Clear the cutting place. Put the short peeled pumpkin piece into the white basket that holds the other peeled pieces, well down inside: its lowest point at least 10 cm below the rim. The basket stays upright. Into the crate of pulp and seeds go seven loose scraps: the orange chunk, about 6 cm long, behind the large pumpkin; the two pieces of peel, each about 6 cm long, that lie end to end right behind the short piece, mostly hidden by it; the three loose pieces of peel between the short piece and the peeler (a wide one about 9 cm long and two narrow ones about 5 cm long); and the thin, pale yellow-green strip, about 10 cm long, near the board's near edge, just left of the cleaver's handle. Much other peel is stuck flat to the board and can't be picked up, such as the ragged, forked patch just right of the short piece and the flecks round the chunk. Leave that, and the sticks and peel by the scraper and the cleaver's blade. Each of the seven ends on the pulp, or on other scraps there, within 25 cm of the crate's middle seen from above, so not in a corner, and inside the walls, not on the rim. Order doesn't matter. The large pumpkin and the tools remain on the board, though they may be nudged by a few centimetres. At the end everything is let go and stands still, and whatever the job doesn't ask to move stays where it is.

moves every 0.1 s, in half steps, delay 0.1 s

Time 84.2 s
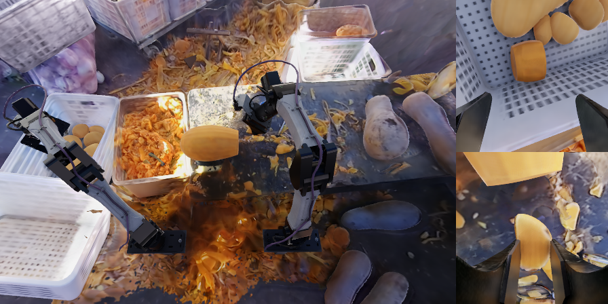C561 R518695383451586515526498597029 L320715379447581524530491595087

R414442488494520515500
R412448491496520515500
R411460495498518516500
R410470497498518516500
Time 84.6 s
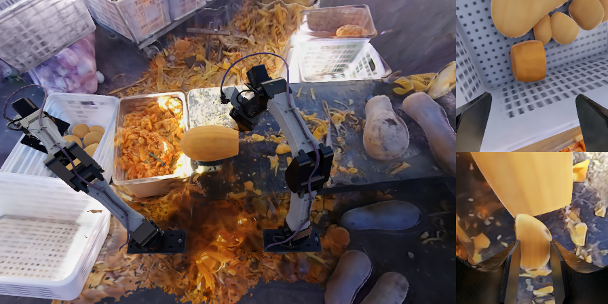C561 R505686379446583515531503595029 L320715379447581524530491595087

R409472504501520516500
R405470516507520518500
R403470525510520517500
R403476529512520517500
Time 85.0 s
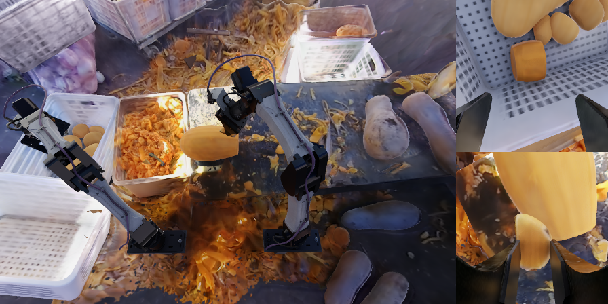C561 R492684373443581514535509593029 L320715379447581524530491595087

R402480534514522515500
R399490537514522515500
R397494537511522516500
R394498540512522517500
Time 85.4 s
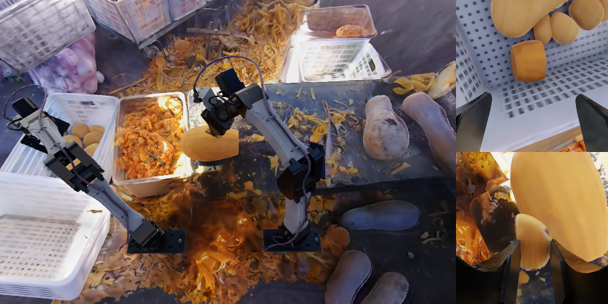C561 R480681371439577519539509592029 L320715379447581524530491595087

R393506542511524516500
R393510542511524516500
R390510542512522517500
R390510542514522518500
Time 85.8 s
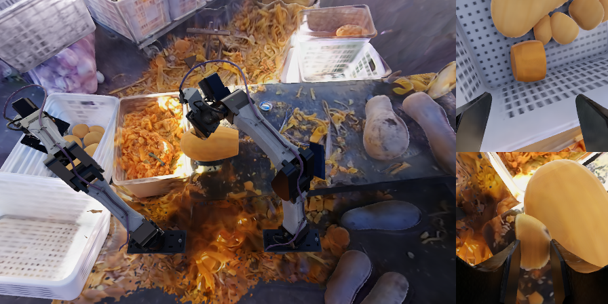C561 R467682369437574522544511589029 L320715379447581524530491595087

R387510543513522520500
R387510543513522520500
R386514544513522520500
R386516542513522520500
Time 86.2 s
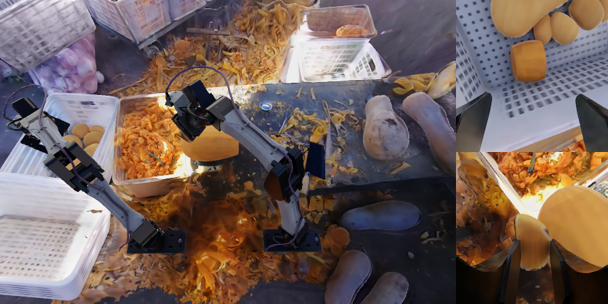C561 R454684369435571526547512587029 L320715379447581524530491595087

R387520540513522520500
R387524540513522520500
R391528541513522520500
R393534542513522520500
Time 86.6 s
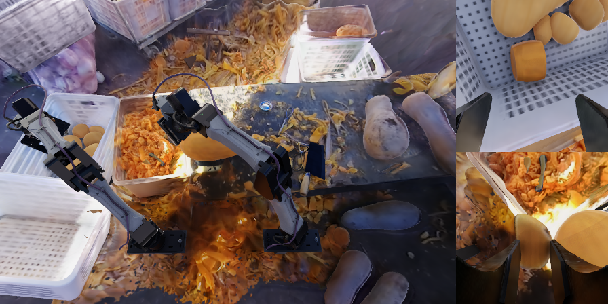C561 R442689368433569529551513585029 L320715379447581524530491595087

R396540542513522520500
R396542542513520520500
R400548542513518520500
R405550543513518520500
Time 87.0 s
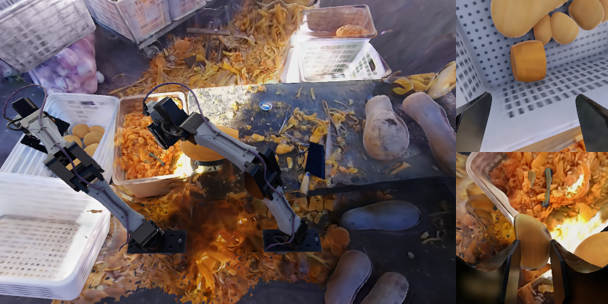C561 R431697369433567532554514583029 L320715379447581524530491595087

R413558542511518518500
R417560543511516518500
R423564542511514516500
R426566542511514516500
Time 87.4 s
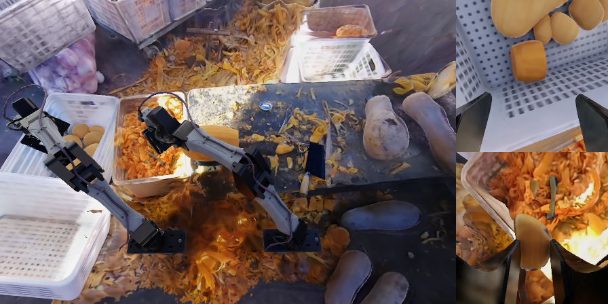C561 R424708370433566534556515581029 L320715379447581524530491595087

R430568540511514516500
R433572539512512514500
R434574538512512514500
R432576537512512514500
